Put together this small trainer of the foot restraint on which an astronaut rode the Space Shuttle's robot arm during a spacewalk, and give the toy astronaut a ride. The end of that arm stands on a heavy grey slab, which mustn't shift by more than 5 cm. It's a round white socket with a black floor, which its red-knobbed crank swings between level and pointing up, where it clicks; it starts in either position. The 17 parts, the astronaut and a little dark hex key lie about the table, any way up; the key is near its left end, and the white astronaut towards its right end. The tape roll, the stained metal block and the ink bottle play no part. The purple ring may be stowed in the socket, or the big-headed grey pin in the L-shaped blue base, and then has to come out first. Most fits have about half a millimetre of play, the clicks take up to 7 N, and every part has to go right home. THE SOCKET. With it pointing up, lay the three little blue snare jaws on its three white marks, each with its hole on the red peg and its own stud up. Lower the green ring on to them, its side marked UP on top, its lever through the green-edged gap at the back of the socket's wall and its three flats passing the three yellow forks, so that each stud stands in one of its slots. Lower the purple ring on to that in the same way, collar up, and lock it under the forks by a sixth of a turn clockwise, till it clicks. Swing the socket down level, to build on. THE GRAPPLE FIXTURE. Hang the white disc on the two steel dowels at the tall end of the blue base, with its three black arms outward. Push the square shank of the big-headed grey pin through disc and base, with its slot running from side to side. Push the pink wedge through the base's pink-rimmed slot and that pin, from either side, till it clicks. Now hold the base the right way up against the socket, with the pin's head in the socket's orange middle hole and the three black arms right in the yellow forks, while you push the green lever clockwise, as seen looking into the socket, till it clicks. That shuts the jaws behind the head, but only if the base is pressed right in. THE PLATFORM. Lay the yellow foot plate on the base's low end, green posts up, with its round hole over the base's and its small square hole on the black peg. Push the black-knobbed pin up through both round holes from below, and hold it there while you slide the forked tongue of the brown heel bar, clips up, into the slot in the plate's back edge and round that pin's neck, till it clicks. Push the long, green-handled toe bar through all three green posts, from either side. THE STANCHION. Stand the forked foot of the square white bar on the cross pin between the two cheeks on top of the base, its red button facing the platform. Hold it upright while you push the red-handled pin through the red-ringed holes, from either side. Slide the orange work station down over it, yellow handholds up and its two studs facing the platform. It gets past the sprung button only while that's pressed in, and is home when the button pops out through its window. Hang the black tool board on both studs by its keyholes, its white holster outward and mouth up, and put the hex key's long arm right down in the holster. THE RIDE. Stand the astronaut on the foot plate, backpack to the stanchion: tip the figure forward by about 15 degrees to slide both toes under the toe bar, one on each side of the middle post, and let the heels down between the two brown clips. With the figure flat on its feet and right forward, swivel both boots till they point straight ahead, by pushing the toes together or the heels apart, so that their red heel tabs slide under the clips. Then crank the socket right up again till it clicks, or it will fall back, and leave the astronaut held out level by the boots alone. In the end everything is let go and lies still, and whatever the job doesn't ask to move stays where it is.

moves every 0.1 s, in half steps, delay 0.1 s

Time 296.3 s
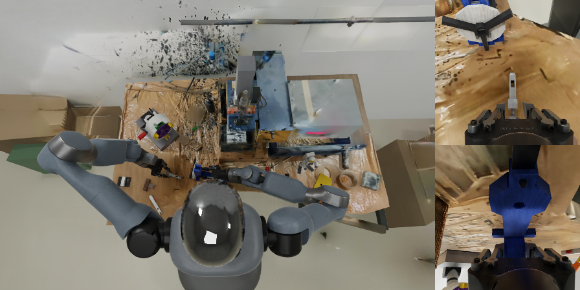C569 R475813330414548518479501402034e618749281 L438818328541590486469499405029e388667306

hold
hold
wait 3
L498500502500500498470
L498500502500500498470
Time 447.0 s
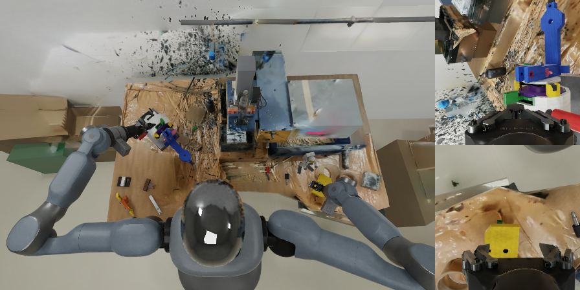C569 R625801307510596526411497546083e630665225 L429757374550567555449574456000e362699248

R512508497
R508506497498502498500
R508506495
R508506497500502500500
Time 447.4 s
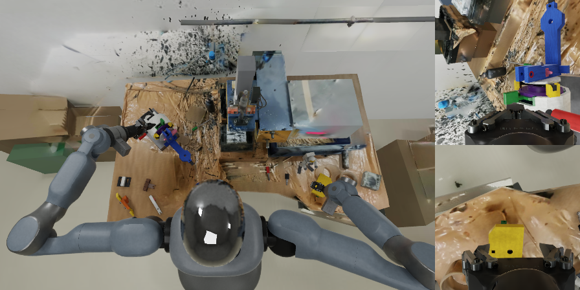C569 R627802307512596524412499547083e630665226 L429757374550567555449574456000e362699248

R510506497500504498500
R510506495
R506506496
R508506495498502498500
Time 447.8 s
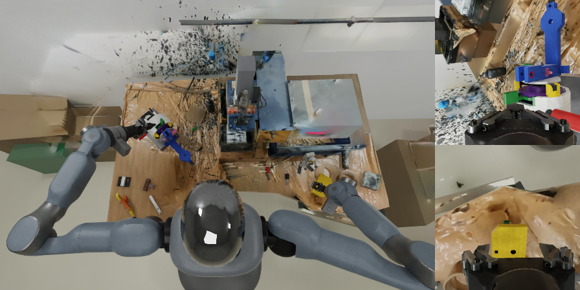C569 R628803306513596524413500549083e631666226 L429757374550567555449574456000e362699248

R510506497
R506506500
R508504497498502498500
R506504498
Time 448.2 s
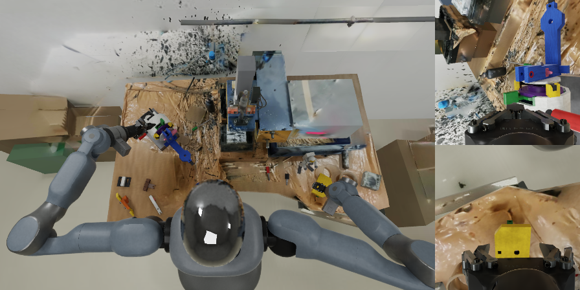C569 R630804306515596523413501550083e631666227 L429757374550567555449574456000e362699248

hold
hold
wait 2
R502516502
R502530506502500502500
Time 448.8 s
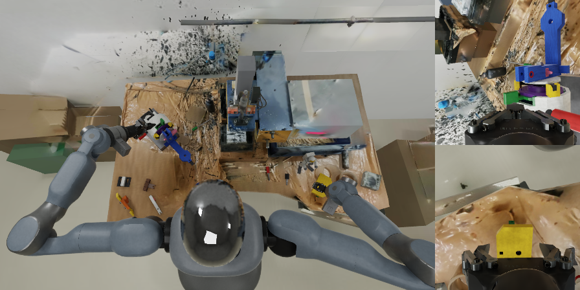C569 R630805306515596523413502550083e632667228 L429757374550567555449574456000e362699248

R502526504
R506520502
R504520504
R504522502
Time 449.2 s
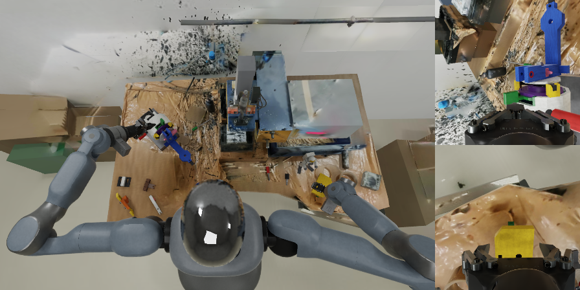C569 R631810307514596523413501550083e633669231 L429757374550567555449574456000e362699248

R504518502
R504512502
R502510502
R502510502
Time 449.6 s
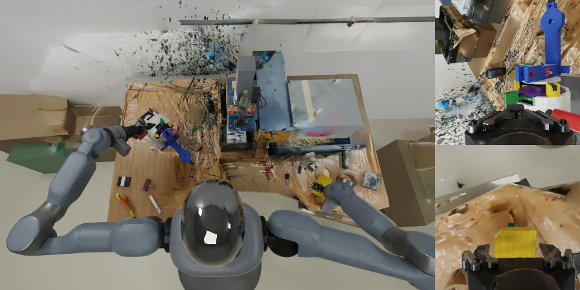C569 R631813308514596523413501550083e635671233 L429757374550567555449574456000e362699248

R502512502
R502508500
R502506500
R502506500
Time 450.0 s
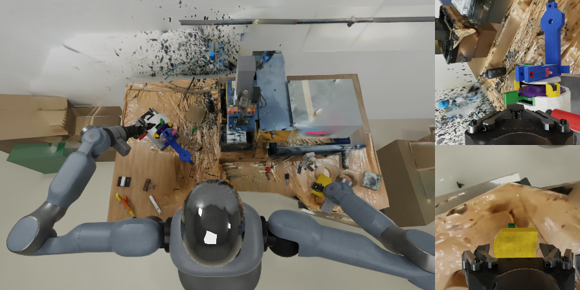C569 R632814308514596523413501550083e635673234 L429757374550567555449574456000e362699248

R500504500
hold
hold
hold
R500502500500500500470
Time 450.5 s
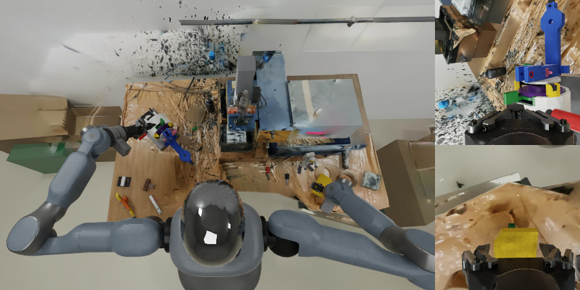C569 R632815308514596523413501550083e635673234 L429757374550567555449574456000e362699248

R500502500500500500470
R500500500500500500478
R502500500500500500485
R502500500500500500485
